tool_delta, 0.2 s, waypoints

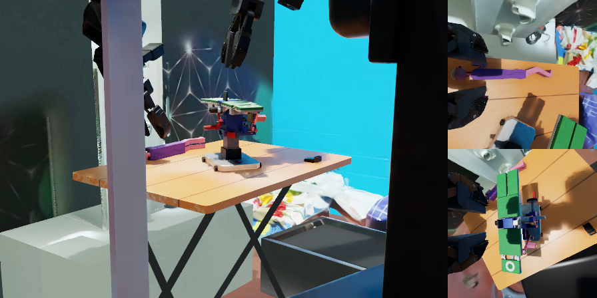R 16 65 1354, -27 96 -7, 29 1 -96, 34. L -177 245 1427, 31 86 40, 79 1 -62, 44. Camera 311, 0 20 98, 100 0 0

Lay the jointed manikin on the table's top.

R500500500500500500501 L504500517500500499493
